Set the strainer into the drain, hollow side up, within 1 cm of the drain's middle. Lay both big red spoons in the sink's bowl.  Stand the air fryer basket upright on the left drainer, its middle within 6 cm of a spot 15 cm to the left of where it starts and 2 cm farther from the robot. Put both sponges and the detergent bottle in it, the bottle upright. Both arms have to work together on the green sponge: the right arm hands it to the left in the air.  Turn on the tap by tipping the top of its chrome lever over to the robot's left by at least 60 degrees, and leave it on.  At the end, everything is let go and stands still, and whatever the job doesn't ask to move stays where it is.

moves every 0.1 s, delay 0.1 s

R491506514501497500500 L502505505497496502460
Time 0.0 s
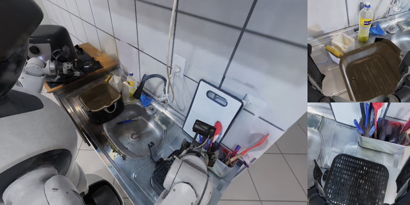C546 R547640325540561568587499450121e480649233 L399630449590523536538496408121e334653358

R482513528502493501500 L505511510493492505460
R471520544503489501500e501499498 L509515513490490507460e492496504
R467523552504488501500e503499501 L511517515489488508460e488493508
R466531552502487502500 L510520514489487510460
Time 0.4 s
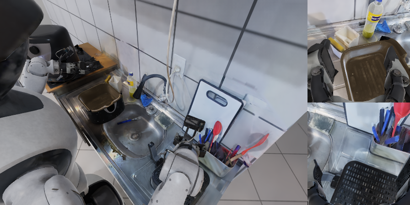C546 R537646340531558575592501461121e480650235 L401636456581537546553488416064e334653361

R468532553502487502500 L511519514488487509466
R474537551500487500500 L512517515488488509481
R478543549498487500500 L512516515489488509493e491488526
R485549546495486499500 L511517516489487509500e487484529
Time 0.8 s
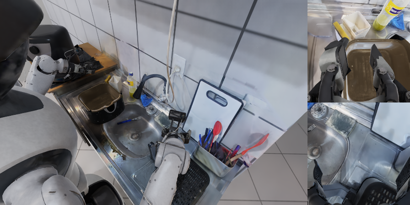C546 R526661360517558580598501479121e482652243 L404644464565555553571481432030e334650368

R490550545494485498500 L509520515488487510500
R496545549492481497493 L511520515488488509500
R500539554491477496493 L512517516489488509500e500479538
R508526558491475494495 L511518516488487509500e498473541
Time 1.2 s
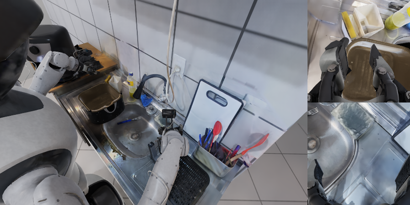C546 R522681378498567575600495507115e488650260 L406653471546571552585480452030e333644381

R510519558491473494500 L509519517488487510500
R510510548493478496500 L509519517488487510500
R508505536495485497500 L511518517488487509500e517473539
R504501519497493498500e512473527 L509514515491489507500e513472533
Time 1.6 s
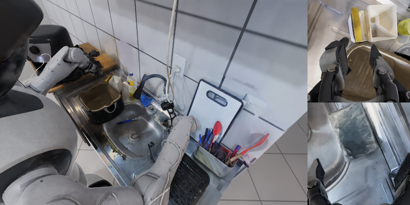C546 R524689395480575564592491539115e496639283 L409662477527585545595484474030e336636395

R500498508e510485506 L504511514493492507500
R503500499 L503506507496496504500
R503501498 L502501503
hold
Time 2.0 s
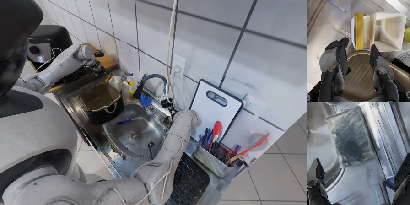C546 R524689397480575562591491540115e499634288 L410665480519589541597488481030e340630402

hold
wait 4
R495511501 L502506502
R489522502 L503513505
R487531503 L506521507
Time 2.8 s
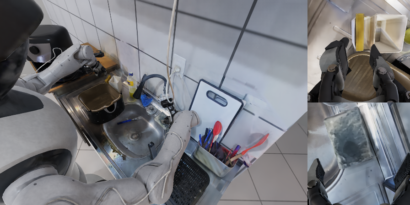C546 R524690398480575563591490540115e498634288 L410667481518589541598489482030e341630402

R488532506 L507525508500501500500e502498503
R492526507e498495512 L508526507e502496504
R494519507e499492512 L504526509
R499509503 L505520507499501500500
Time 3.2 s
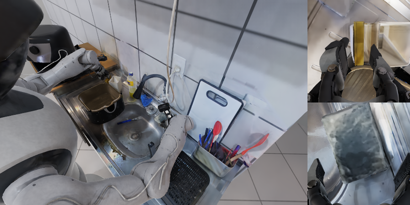C546 R520702400480575563591491540115e496634291 L413677486518589542598489481030e343630403

R499503501 L505516503
R499500501500499500494 L503508502500501499494
R499500501500499500494 L502505500500501500494e498496502
R499500501500500500487 L501502500500500500487e497495503
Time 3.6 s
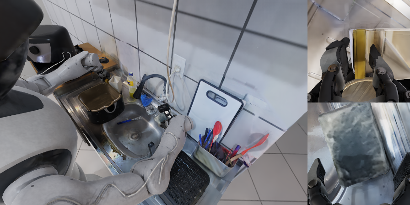C546 R520703400480575562591491540110e496633293 L414682486519589541597488480025e345631403

R499500501500500500487 L500500501500500500487
R499500500500500500487 L501500500500500500488
R499501500500500500487 L501500500500500500491
R499501500500500500487 L500500500500500500493
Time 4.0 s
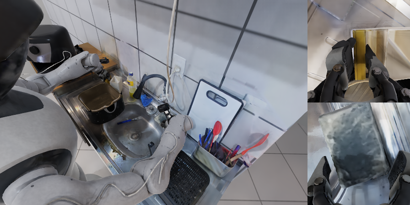C546 R520703401480575562591491540092e496633293 L414682487519589541597489480008e344630404

R500501499500500500487 L500500500500500500495
R499488498500500500487 L500482500500500500495
R498475497500500500487 L500464500500500500495
R490470486501500500487e514504465 L502441503502501499504
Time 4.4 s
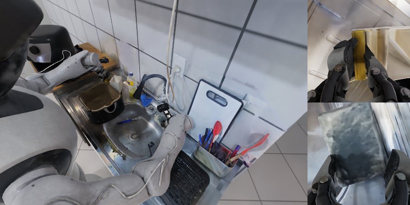C546 R519699400479576562591492541079e498634288 L413676486518590540597489480008e344627405

R481473474501500500487e514508451 L502432503
R481486468499499499494 L502439503e494466517
R484491474500499499494 L501452503e494468514
R492495486500499499494 L499476502
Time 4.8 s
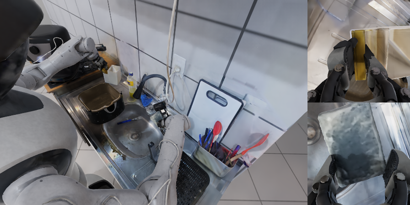C546 R512690391480575563591491540079e501637276 L414653486519589540597488479008e342618410

R498499494500500500504 L500491501
hold
hold
hold
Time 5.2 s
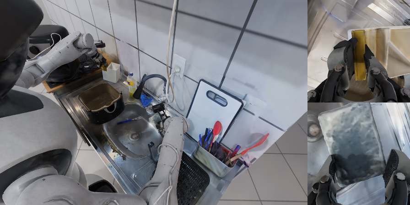C546 R511690389480575563591491540079e501637273 L414651487519589541597488479008e341615411

hold
hold
hold
hold
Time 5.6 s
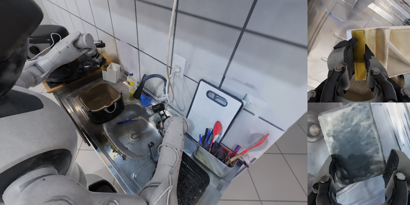C546 R511690389480575563591491540079e501637273 L414651487519589541597488479008e341616411

hold
L500504502498501496500
L499508504496503492500
L496517506496503490500
L496523506496503490500e486504493
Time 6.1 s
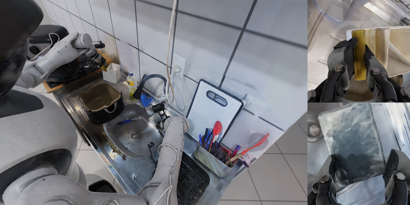C546 R511690389480575563591491540079e501637273 L414654488529588537595479476008e339617410

L496531503497501494500e489503494
L494533502
L498535498
L500535498
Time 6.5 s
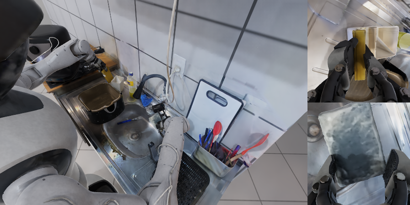C546 R511690389480575563591491540079e501637273 L413666489534587535593473475007e337620407

L499534499
L499535498
L499527498
L499519498
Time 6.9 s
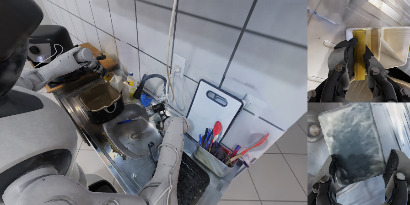C546 R511690389480575563591491540078e501637273 L413677488535587535593473475007e337624405

L500513499500500502500
L500512498
L502508499501500506500
L501505499503500511500
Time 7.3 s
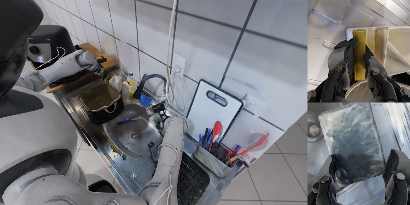C546 R511690389480575563591491540078e501637273 L413681488532588536594476475006e338625405

L503503498503501510500
L503503498502501507500
L502503498500501503522
L502503498500501501522
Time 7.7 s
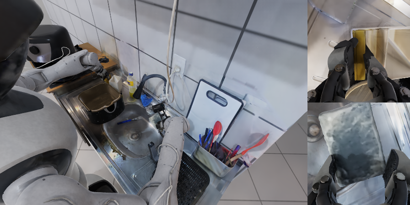C546 R511690389480575563591491540078e501637273 L413681489522590539596488475009e341624407

L501503498499500501516
L501503499
L502498500
L501495500
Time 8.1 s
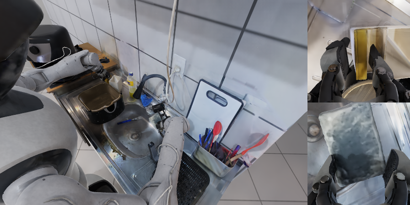C546 R511690389480575563591491540078e501637273 L413682488521590538596488475028e342624407

L501493500
L501492500
L500495500
L500498500
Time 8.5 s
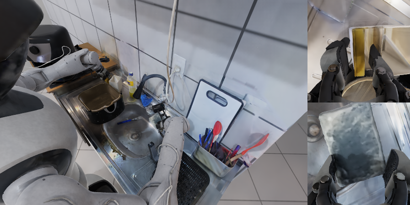C546 R511690389480575563591491540078e501637273 L414680488521590538596488474028e342623407

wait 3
L499501500
L499502500500500500494
L500502500500500500494
L500501500501500500487
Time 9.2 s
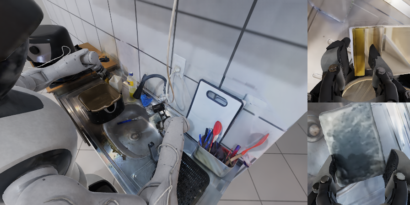C546 R511690389480575563591491540078e501637273 L414680488521590538596489475023e342623407

L500500500501500500487
L500500500500500500489
L500500501500500500492
L501494501500500499494
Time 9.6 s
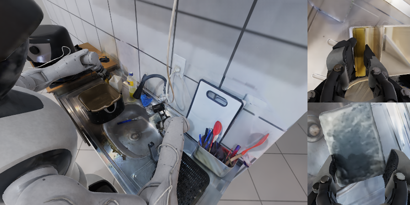C546 R511690389480575563591491540078e501637273 L414680488521590538596489474009e341623407

L501488500500500500495
L501479500500500500495
L502475500501500500495
L502479500501500499504
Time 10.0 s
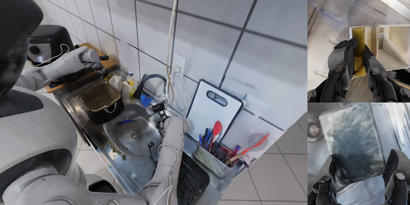C546 R511690389480575563591491540078e501637273 L414675488521590538596489475006e341621408

L502484500
L501492500e498491504
L501496501e498493503
hold
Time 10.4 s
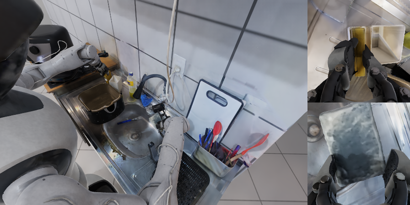C546 R511690389480575563591491540078e501637273 L414670488521590539596488475006e340619409

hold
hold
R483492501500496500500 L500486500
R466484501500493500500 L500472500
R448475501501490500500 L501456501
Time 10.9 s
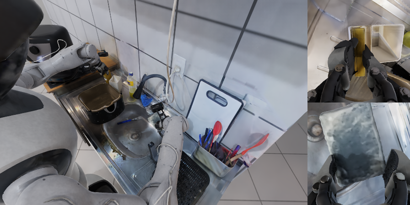C546 R505687389477575562589491544078e501637272 L414665487521590538596488475006e339616410

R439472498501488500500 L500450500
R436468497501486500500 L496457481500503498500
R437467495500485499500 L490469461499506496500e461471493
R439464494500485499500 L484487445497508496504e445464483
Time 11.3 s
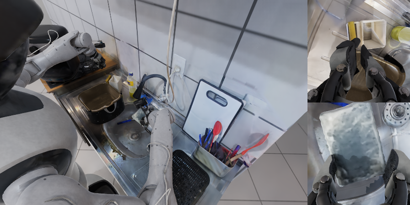C546 R481675387466576556580492559078e501638272 L414648479527590536594484471000e333608410

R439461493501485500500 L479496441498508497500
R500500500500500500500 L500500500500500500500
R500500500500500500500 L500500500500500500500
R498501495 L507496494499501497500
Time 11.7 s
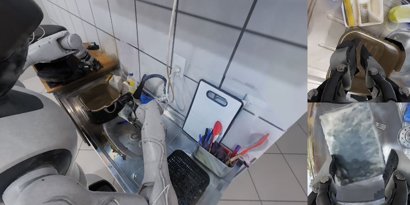C546 R472670385462576553576493565078e502637274 L411647470531589533592479468000e322600406

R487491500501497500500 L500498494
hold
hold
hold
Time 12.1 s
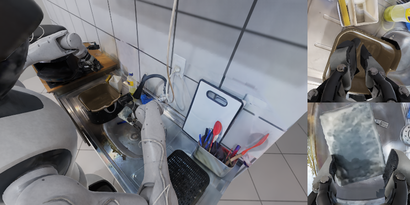C546 R469668385461576552574492567078e502636274 L411646469532589533592479467000e323601407

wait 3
R489493499501497500500 L501510506498499502528
R478486498501494500500 L502518513495498504528
R474482498501493500500 L505527519493496506520
R476483499501494499500 L506529524492495507500
R486490500501496499500 L508532524491496508500
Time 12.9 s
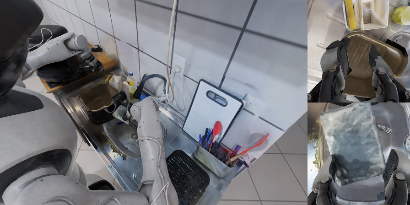C546 R460662383457576550569491572078e502635276 L411657475522594526595485473027e332606410

R494496500e505492501 L507531526491495508500e545504515
Re507492498 L506525520493496506500e538497512
R502501499 L503518517495497505500
L502510509497498503500
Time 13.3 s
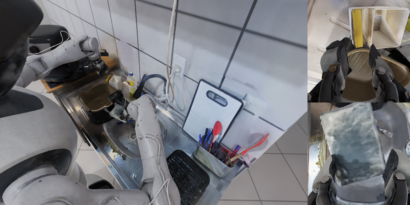C546 R459661383457575549567490573078e503634277 L412668484512598517597492479027e346609415

L502503503
hold
hold
hold
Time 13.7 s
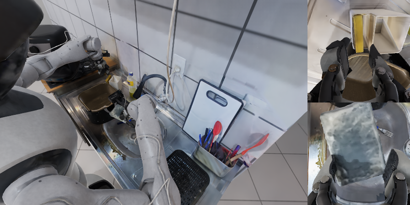C546 R459661383457575550567490573078e503633276 L412669484511598516598492480027e350609416

hold
L500506501
L501511501
L502518501
L502521501499501500500
L502523501e506500501
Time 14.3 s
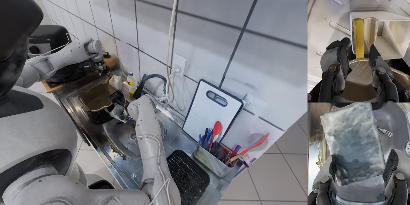C546 R459661383457575550567490573077e503633276 L413675485511598516598492480027e351610416

R500500500500500500504 L502522502498500500500e506499501
L499516503
L501511502
L502507500500501499494
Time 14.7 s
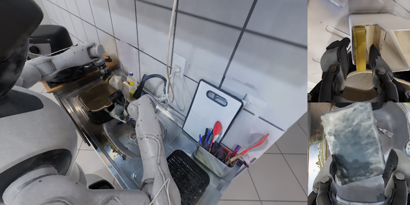C546 R459661383457575550567490573077e503633276 L414681486511598514598492480027e354611416

L500505500500501499494
L499502500500500500487
L500500501500500500487
L500500500500500500489
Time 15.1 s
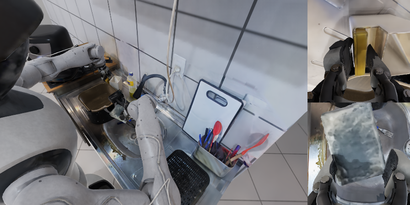C546 R459661383457575550567490573077e503633276 L414683486511598514597492479013e354611416

L500500500500500500492
L500500500500500500494
L500500500500500500495
L500492500500500500495
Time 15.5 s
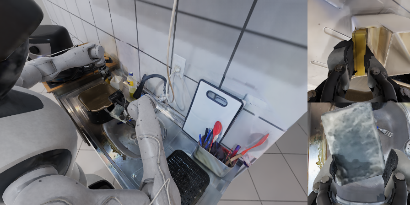C546 R459661383457575550567490573077e503633276 L414683486511598514597492479007e354611416

L500484500500500500495
L501473502501500500504e494483505
L500468502e494480505
L499466503
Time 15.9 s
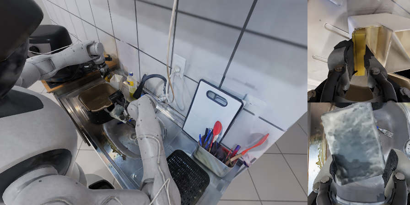C546 R459661383457575550567490573077e503633276 L414674485511598514597492479007e353607417

L500467501
L501461501
L500455502
L501460502
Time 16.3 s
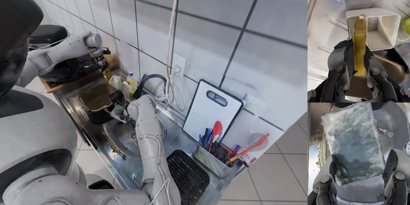C546 R459661383457575550567490573077e503633276 L414662485511599513597492479007e352602418

L501468502e498476503
L499483501
L497492503
L499499501
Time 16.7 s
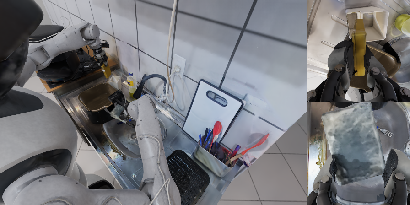C546 R459661383457575550567490573077e503633276 L414652485511598514597492479007e351595419

hold
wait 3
L497500491499502498500
L494500481499504497500
L488500469498507497500
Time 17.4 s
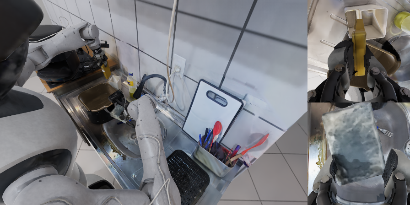C546 R459661383457575550567490573077e503633276 L414651482514598513597490477007e346594418

L487499460498510496500
L484499453498511495500e454488484
L482499450498512495500e454484481
L480500449498512496500
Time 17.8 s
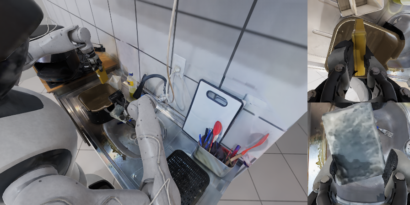C546 R459661383457575550567490573077e503633276 L410650463523597507591481463007e330591412

L481501448498512496500
L482509449498512496500
L483516452498511496500
L486533465498508498500
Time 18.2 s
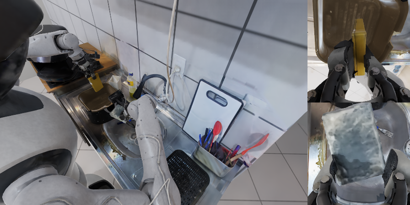C546 R459661383457575550567490573077e503633276 L405652445530595501583474450007e318586404

L490545478498505499500
L494552487
L496553494
L498548497
